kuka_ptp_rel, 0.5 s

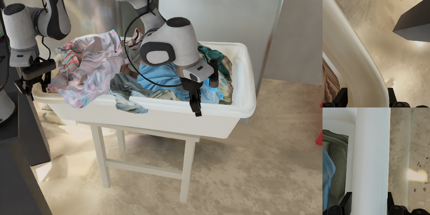R joints 8 54 -14 -104 31 170 -1, 670 -412 217, 25 -11 -96, -47 -88 -2, 46. L joints -45 41 -12 -138 77 175 -70, 118 -81 191, -5 -4 -100, -88 -47 6, 54. Camera 250 -1094 901, 28 70 -65, 93 -36 1

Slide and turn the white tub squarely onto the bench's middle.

R: PTP_REL {A1 -2.74, A2 0.44, A3 2.89, A4 -2.49, A5 -0.10, A6 3.81, A7 -1.56}
R: GRIP(8.7)
L: PTP_REL {A1 -4.55, A2 4.55, A3 3.90, A4 4.03, A5 6.98, A6 2.17, A7 -8.13}
L: GRIP(12.6)
